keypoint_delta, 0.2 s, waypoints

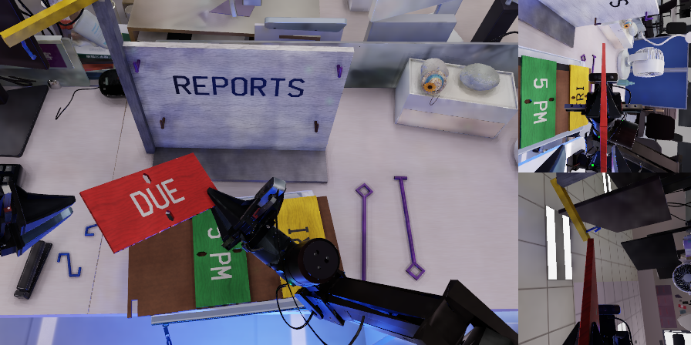R -57 616 309, -77 -34 54, -45 89 -8, 5. L -241 529 245, 77 41 50, 43 -90 7, 30. Camera 899, 2 87 50, 100 -3 0

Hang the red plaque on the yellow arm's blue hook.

R499502500498504501502495502 L500500500502496501498504500
